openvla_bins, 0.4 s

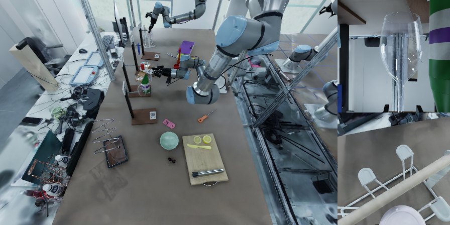R -233 -1009 1797, -40 52 75, 21 -75 63, 62. L -145 -372 1268, -98 -18 11, -21 78 -58, 39. Camera 996, 2 -59 -80

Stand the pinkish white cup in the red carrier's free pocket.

129 109 101 128 127 126 62 128 128 128 128 128 128 116
